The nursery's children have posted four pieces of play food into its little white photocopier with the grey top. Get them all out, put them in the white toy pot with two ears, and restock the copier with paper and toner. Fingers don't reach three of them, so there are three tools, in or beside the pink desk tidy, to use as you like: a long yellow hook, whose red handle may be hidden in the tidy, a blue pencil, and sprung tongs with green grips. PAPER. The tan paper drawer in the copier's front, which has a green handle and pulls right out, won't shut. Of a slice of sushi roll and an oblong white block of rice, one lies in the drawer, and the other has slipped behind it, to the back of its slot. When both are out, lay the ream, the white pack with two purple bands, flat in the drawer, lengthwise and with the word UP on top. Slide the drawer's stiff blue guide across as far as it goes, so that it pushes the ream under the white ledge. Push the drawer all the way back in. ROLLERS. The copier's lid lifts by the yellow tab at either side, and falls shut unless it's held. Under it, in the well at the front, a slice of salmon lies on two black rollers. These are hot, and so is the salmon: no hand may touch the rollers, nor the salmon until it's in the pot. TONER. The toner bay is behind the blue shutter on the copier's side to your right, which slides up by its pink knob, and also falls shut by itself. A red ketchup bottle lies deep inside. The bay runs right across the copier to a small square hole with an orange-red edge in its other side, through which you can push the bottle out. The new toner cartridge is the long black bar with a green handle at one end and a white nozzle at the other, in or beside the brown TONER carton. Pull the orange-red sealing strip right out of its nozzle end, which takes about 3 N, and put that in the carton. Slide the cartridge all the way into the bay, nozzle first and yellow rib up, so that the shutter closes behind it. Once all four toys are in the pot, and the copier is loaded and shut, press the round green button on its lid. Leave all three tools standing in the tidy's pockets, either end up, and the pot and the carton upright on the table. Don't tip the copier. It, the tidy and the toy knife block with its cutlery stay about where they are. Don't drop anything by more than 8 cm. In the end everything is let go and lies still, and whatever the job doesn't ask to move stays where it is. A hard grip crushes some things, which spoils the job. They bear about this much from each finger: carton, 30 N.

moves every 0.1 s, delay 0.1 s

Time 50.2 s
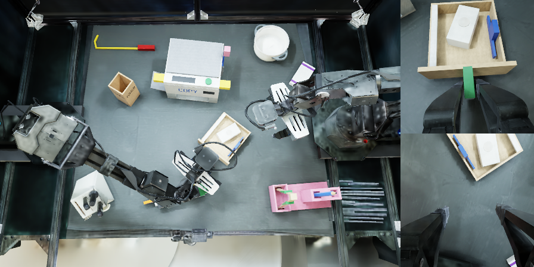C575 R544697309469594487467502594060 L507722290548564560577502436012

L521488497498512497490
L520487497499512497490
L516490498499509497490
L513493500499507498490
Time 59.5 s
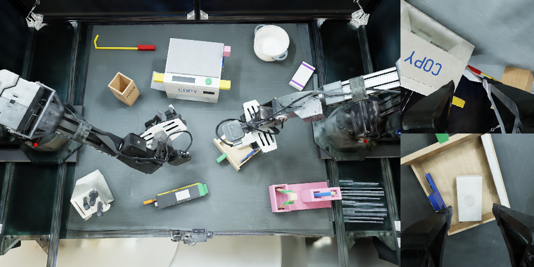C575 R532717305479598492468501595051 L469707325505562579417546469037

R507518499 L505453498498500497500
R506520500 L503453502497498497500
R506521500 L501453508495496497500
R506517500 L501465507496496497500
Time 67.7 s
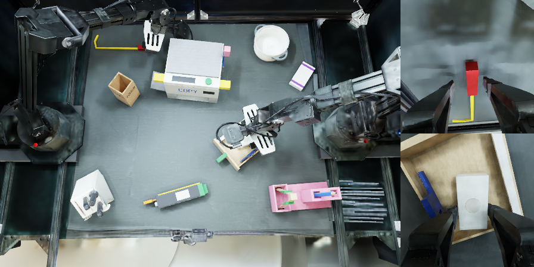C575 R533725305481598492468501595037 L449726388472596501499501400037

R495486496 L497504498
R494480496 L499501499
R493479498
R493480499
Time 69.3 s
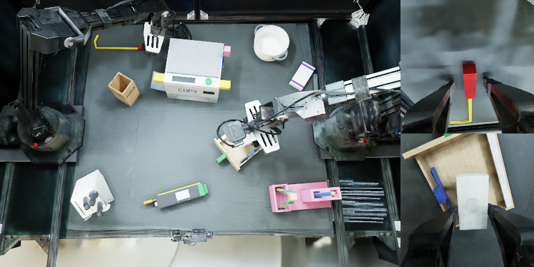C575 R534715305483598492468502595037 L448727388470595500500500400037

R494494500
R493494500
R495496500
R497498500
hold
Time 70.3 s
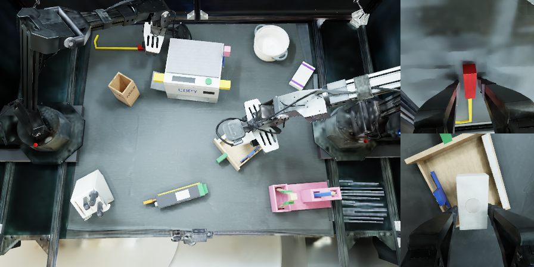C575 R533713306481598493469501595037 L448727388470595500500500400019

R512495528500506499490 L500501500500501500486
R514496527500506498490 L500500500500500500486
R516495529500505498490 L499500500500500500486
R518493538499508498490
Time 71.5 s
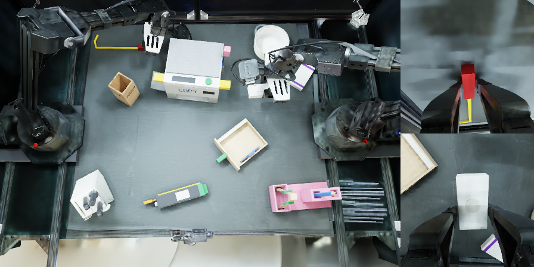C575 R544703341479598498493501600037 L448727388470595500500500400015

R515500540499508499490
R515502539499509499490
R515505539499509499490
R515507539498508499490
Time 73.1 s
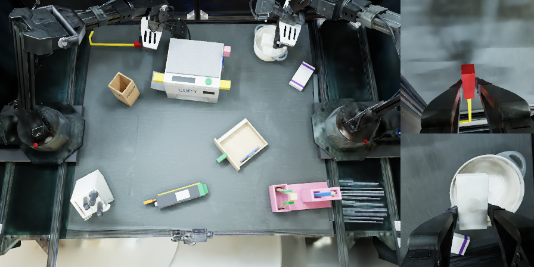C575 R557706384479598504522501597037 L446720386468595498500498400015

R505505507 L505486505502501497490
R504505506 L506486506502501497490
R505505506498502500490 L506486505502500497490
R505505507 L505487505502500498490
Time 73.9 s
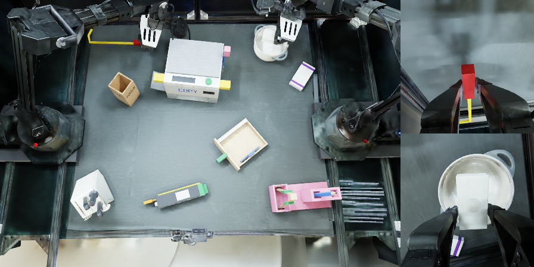C575 R558706388479598504525501597037 L446718386468595498500497400015

R503504500 L506490505502500497490
R502504500 L504493503
R502502501 L503495502
R502502500 L501498501
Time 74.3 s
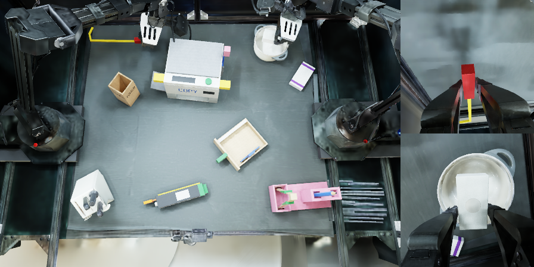C575 R558707388479598503525502597037 L447716387470595499500499400015

hold
hold
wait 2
R500503501 L502487493501504499490
R500506501 L504474485502508499490
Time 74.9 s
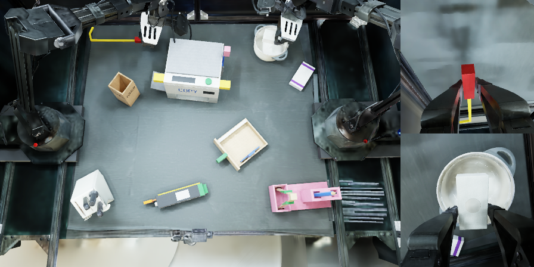C575 R558707388479598503525502597037 L448715387471596500500499400015

R500508502 L505466479502511499490
R500507501 L505478479501510500490
R501508499 L502480477501510501490
R501509499 L499478476501511501490
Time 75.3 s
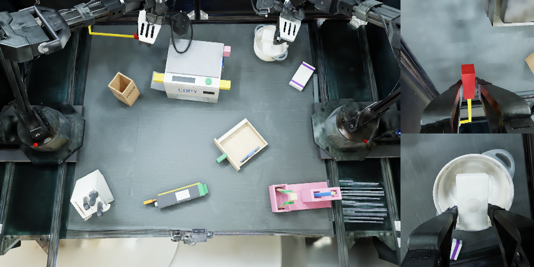C575 R558709389479598504525502597037 L450704383474596505489503401015

R501510498 L499473472501512500490
R502508498 L500482478501509500490
R502509497 L501486475501510501490
R502511496 L502487471500511502490
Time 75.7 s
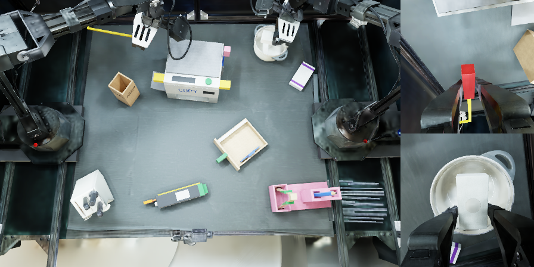C575 R558711390479598504525502597037 L451694376477597511478506403015

R502511497 L503485468500512502490
R502512497 L508489464500513502490
R502512497 L511494462500513502490
R502511497 L511498463499512502490
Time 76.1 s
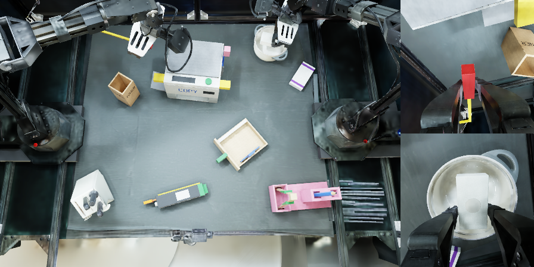C575 R558714390479598504525502597037 L454687366479597515465507407015

R502511496 L513504463499512503490
R502511496 L514507462499512503490
R502511496 L516510460499512504490
R502509496 L510510471499508504490
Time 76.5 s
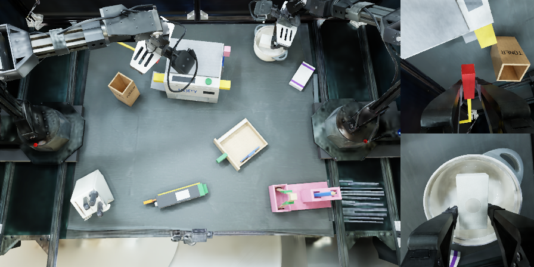C575 R558717390479598504525502597037 L460685354482597518452507413015

R502509496 L509511470499508504490
R502510496 L509513468499508504490
R502511496 L512515461499509504490
R502509496 L509514468499508504490
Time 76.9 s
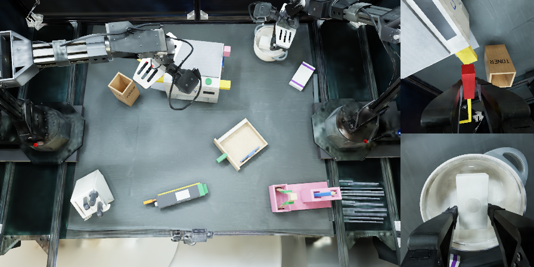C575 R558720390479598504525502597037 L464686343483597519443506418015

R501508496 L507515467499508504490
R502509496 L506515465500508505490
R501510495 L506516459500509505490
R502509496 L505515466500508505490
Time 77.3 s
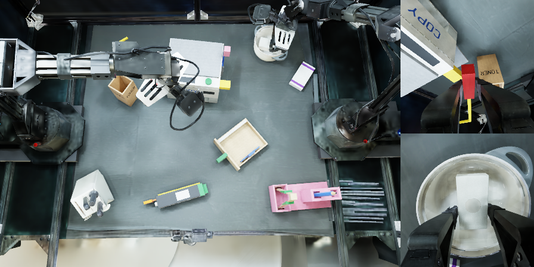C575 R558722390479598504525502597037 L467687332483597520435504425015

R502506496 L503514467500508504490
R502503495 L502515465500508504490
R502503495 L502515460500509504490
R502502496 L501514467501508505490
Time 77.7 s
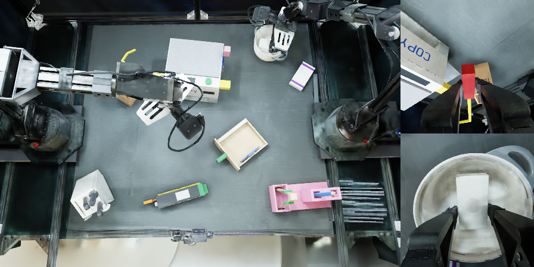C575 R558723390479598504525502597037 L469688320484596521427503432015

R502502496500500499514 L499514466501508505490
R501502496500500499506 L498514464501508504490
R500500498 L497513460501509504490
L497513467501508504490
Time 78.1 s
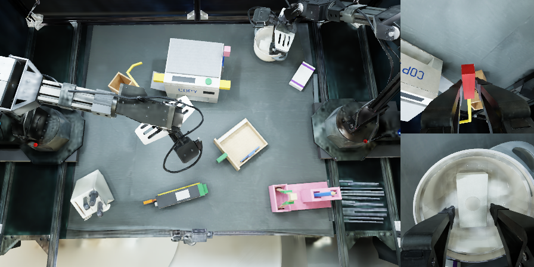C575 R559724389480598504525502597044 L469690308484596523420501440015

L496513467501508504490
L494513465501508503490
L493513460501510503490
L493512466501508503490
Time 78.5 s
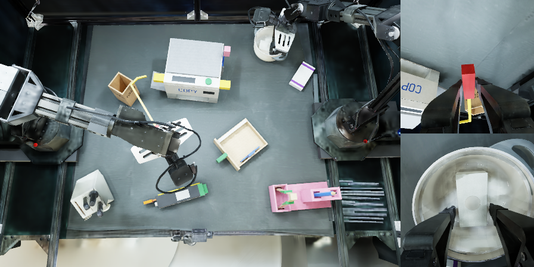C575 R559724389480598504526502597043 L468692297485596525414500448015

L491514468501508504490
L489515466502509504490
L488515464502510503490
L491521464502514503490
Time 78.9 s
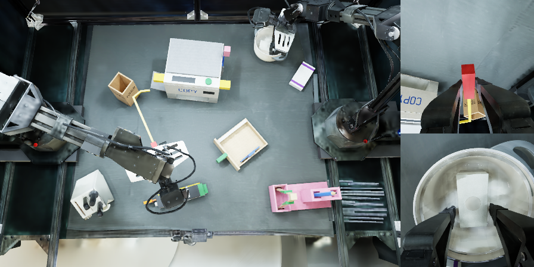C575 R559724389480598504525502597042 L466693285487596526409499458015

L495527469502516503490
L505536483502517502490
L512541495502518502490
L518542508502516502490
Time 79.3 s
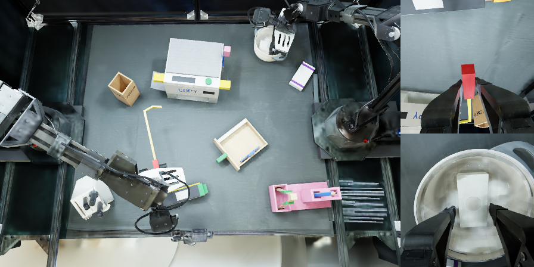C575 R559724389480598504525502597042 L467699275493596528403499477015

L520541517503514502490
L522541524503512501490
L513531520502507501490
R500494500 L511531521502508502490
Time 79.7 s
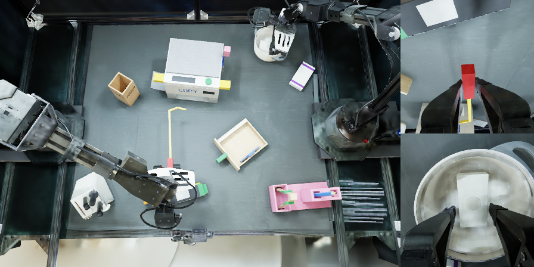C575 R559724389480598504525502597042 L475709279500596529400501494015

R500487500 L512534522502511503490
R500483501 L515540527503513503490
R499486502 L510533523503508502490
R499481504 L502523515502504503490
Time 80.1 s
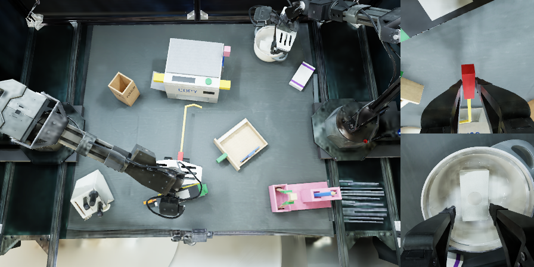C575 R559721388480598503525502597042 L481717286505595529400502508015

R498474505 L496515507502501503490
R499470504 L494514504502500503490
R498468505 L493513504502500503490
R494472493497496506500 L493513504502500504490
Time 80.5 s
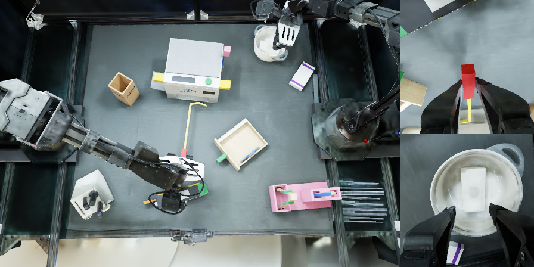C575 R559713388480598503525502597042 L483718288506595530401503510015

R489476483493492512500 L493513504502500504490
R486477477491491515500 L495510503
R487478475490491516500 L496506502
R487480472489491516500 L499503501
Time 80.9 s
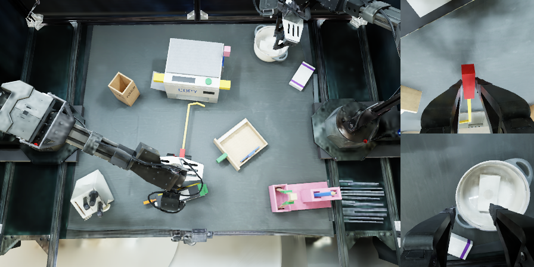C575 R555704381469595492514513598042 L481721288503595531401500510015

R487481471488490516500
R487481471488490516500
R487481471488490517500
R487480471489490517500
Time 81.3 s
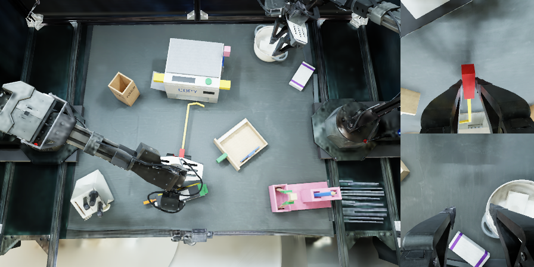C575 R550697370454585475497527596042 L481721289503595531401499511015

R487480471488491517500
R487480470488490516495
R486479471488490517495
R487480471488490517500
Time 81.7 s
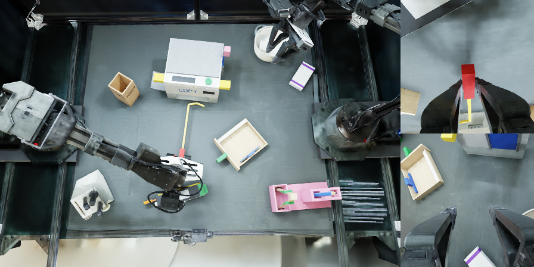C575 R545689358444571457478538590039 L481722289503595531401499511015

R487480471488490517500
R486480470488489516500
R486480470488489516500
R485480468487488517500
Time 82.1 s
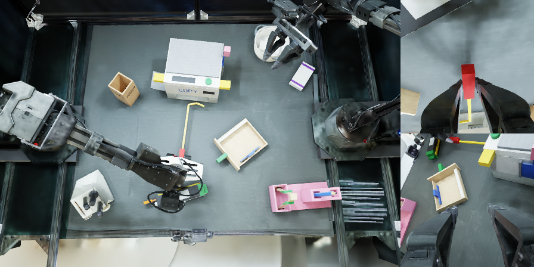C575 R541681348439553442460543581038 L481722289503595531401499511015

R485481469487488517500
R485481469487488517500
R486482469487489516500
R486481470486489516500
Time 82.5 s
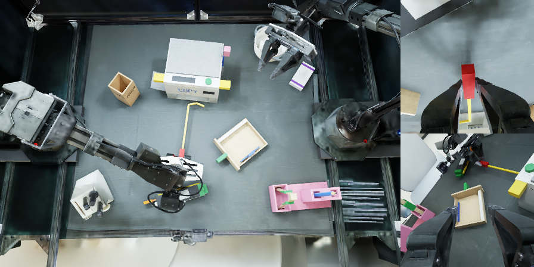C575 R537674336440533427441543568038 L481722289503595531401499511015

R486481470487488516500
R490488481491492511500
R492490483491494510495
R492490485491494510495
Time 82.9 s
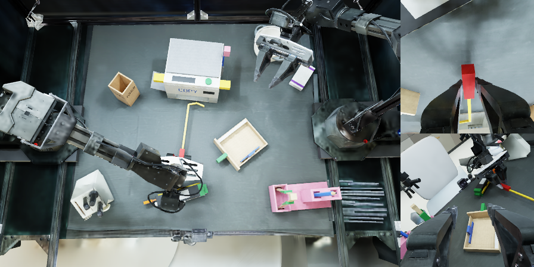C575 R534667326446515417427540555037 L481722289503595531401499510015

R491489483491493510500
R494493489494495506500
R494495492494497506500
R495496493495497506500
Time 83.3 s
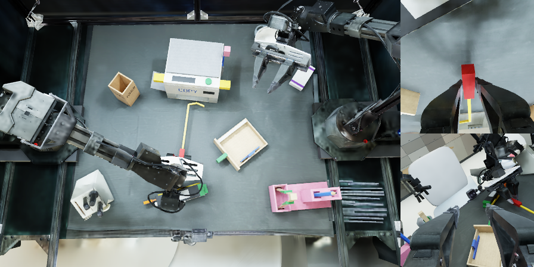C575 R532664321451504413420537547034 L481722289503595531401499510015

R495496493495497505500
R495496493495497504500
R496497495495497504500
R496498496496498504500
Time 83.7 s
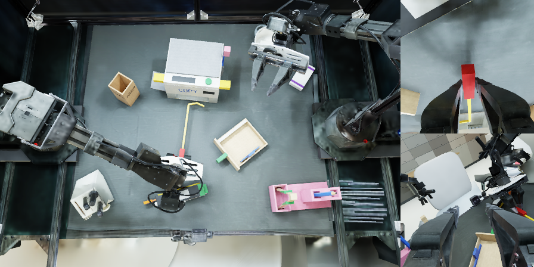C575 R531661318454498411416534543034 L481722289503595531401499510015

R496499497496498504500
R496498497497498503500
R496498497496498503500
R497499499497499503500
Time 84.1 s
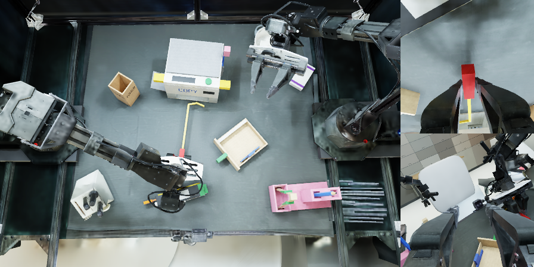C575 R530660316456495410414533540034 L481722289503595531401499510015

R497500500498499502500
R498501502
R498501502
R497501502
R498501502
